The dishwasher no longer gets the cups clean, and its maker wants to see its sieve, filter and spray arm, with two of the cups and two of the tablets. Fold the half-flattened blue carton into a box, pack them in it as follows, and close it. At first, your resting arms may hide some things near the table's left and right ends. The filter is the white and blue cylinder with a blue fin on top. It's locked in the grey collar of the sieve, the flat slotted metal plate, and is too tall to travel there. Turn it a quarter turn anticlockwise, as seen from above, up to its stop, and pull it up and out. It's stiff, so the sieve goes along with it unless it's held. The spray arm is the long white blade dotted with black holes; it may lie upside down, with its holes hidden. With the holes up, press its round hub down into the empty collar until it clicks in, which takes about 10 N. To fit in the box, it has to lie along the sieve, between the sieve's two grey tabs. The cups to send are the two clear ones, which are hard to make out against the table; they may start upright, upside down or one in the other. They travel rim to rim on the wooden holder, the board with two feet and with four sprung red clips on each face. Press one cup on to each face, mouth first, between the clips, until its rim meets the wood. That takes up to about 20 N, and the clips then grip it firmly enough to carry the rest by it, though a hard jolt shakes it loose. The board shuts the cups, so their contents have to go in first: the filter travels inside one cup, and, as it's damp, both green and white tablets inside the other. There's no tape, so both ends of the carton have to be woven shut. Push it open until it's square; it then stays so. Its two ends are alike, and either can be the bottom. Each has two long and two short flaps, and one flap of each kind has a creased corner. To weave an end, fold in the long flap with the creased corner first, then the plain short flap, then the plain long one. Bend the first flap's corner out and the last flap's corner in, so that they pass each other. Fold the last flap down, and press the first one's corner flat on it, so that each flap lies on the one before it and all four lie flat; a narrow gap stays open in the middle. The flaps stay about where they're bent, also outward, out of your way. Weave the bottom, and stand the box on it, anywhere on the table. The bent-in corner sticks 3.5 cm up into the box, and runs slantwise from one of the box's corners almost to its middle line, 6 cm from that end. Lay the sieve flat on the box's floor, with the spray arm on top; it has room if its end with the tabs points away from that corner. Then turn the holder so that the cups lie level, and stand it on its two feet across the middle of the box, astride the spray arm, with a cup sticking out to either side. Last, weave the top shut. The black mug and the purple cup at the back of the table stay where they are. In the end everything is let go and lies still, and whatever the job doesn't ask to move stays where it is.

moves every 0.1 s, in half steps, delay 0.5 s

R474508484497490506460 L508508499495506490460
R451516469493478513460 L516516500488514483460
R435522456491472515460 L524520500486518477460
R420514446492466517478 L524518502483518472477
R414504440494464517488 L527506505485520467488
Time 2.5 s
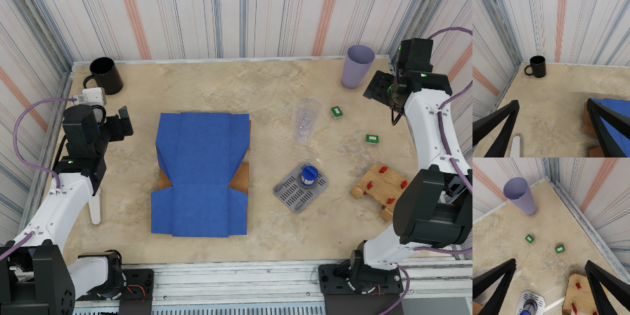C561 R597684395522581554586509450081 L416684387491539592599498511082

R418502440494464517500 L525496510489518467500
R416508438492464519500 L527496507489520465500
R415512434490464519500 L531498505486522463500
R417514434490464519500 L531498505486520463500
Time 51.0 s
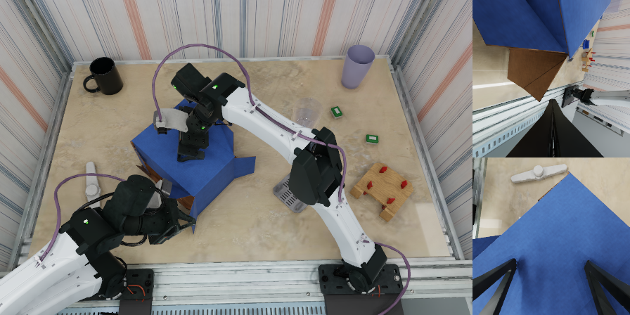C561 R461701369451587497494500600090 L474705320572565524562424520000

R512530495495500490500 L495510509498506496500
R512530495495500490500 L485514510498506498500
R512530495495500490500 L482520500496510500500
R512530495495500490500 L478528496494512501500
R512530495495500490500 L473532493490514503500
R512530495495500490500 L476542498490514503500
R512530495495500490500 L480548504492514503500
R512530495495500490500 L489550507494514503500
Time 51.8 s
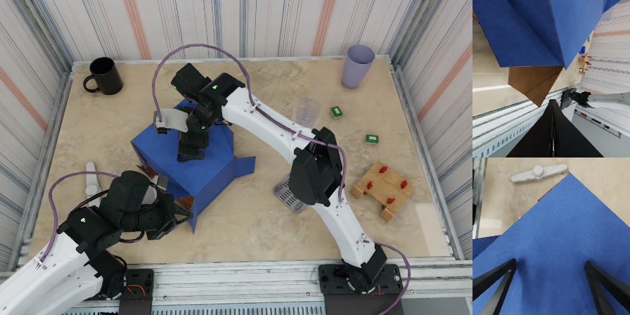C561 R461701369451587497494500600090 L471704324573563528560422520000

R512530495495500490500 L495550511498512502500
R512530495495500490500 L498546496494510503500
R512530495495500490500 L498540484492508503500
R512530495495500490500 L487536467488506503500
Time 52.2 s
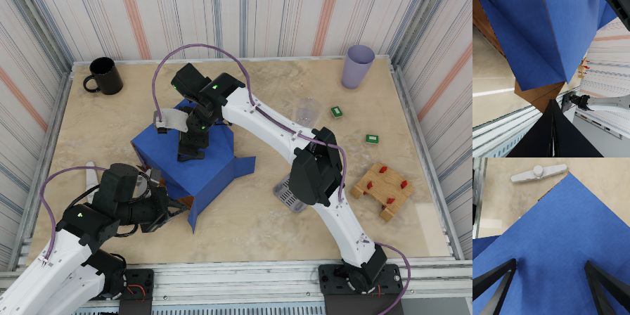C561 R461701369451587497494500600090 L467705329572563529560422519000

R512530495495500490500 L477538452484506502500
R512530495495500490500 L470540445482506504500
R512530495495500490500 L468540437482506506500
R512530495495500490500 L476540442487510511500
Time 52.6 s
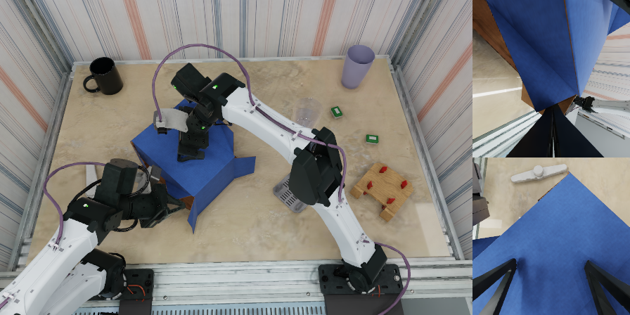C561 R461701369451587497494500600090 L466708331572564527561423518000

R512530495495500490500 L481542448491512515500
R512530495495500490500 L486546455497514526500
R512530497495500490500 L484550463504516538500
R512530495495500490500 L487550465508518545500
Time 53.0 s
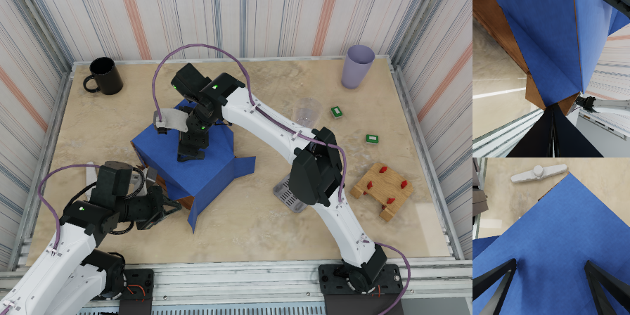C561 R461701369451587497494500600090 L463709330571564529562423517000

R512530495495500490500 L483544472513516549500
R512530495495500490500 L480538478519514552500
R512530495495500490500 L477530486523514554500
R512530495495500490500 L475524492525512554500
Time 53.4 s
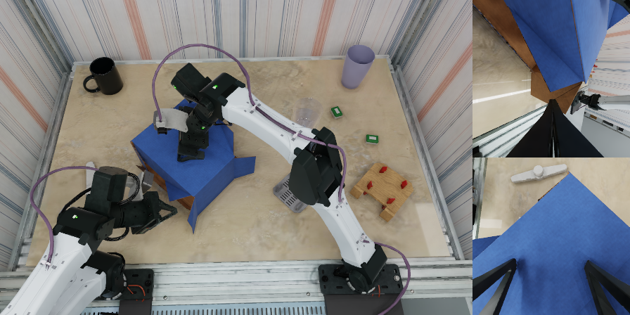C561 R461701369451587497494500600090 L462709327568567529568427509000

R512530495495500490500 L472524497527510554500
R512530495495500490500 L471526495528508556500
R512530497495500490500 L469530495526508556500
R512530495495500490500 L470528497526508556500
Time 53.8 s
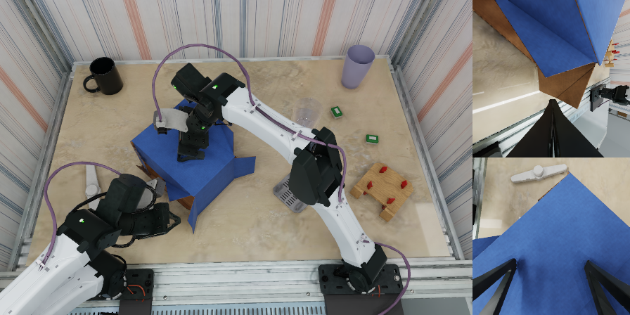C561 R461701369451587497494500600090 L464712323558576529581442491000

R512530495495500490500 L468524499527506554500
R512530495495500490500 L469522495521504546500
R512530495495500490500 L471520495514502537500
R512530495495500490500 L472518497509498529500
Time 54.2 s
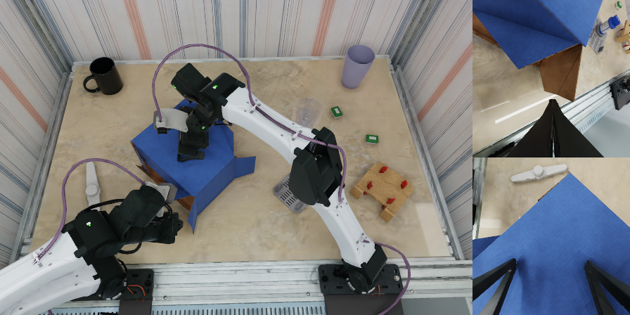C561 R461701369451587497494500600090 L465713321546581536588462472000

R512530495495500490500 L473520495507500527500
R512530495495500490500 L477520490505502526500
R512530495495500490500 L475520490502502524500
R512530495495500490500 L473518495502498520500
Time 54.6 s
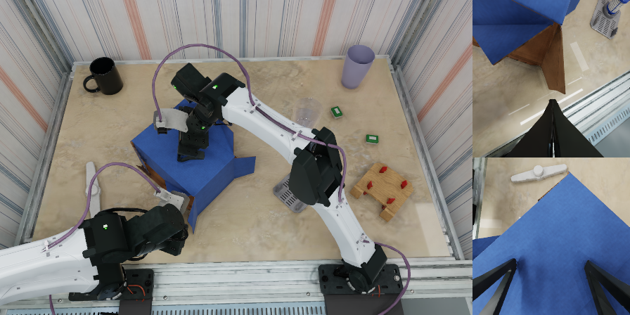C561 R461701369451587497494500600090 L466714319536583542590481461000

R512530495495500490500 L470516499502496518500
R512530495495500490500 L470516501500494518500
R512530495495500490500 L470516501500494518500
R512530495495500490500 L470516499500496518500
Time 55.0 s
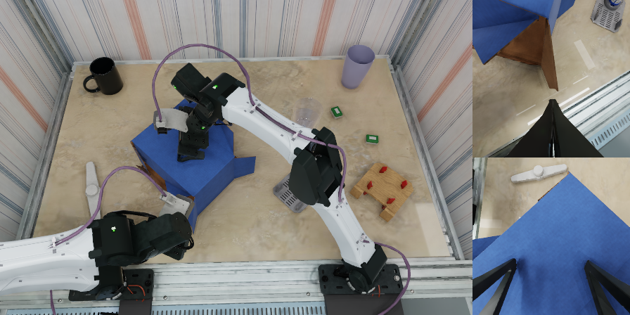C561 R461701369451587497494500600090 L467714317533584543589487457000

R512530495495500490500 L472514499499496514500
R512530495495500490500 L480510498499498510500
R512530495495500490500 L488508499501498506500
R512530495495500490500 L494506499
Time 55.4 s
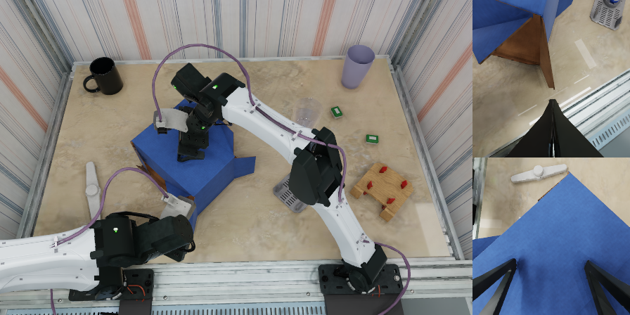C561 R461701369451587497494500600090 L467715317531584544590489457000

R512530495495500490500 L496504498
R512530495495500490500 L498504500
R512530495495500490500 L498504500
R512530495495500490500 L498504500
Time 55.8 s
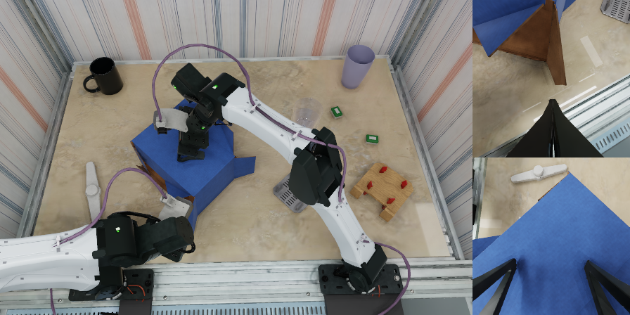C561 R461701369451587497494500600090 L464716317526586544591494458000

R512530495495500490500 L500504500
R512530495495500490500 L500504500
R512530497495500490500
R512530495495500490500
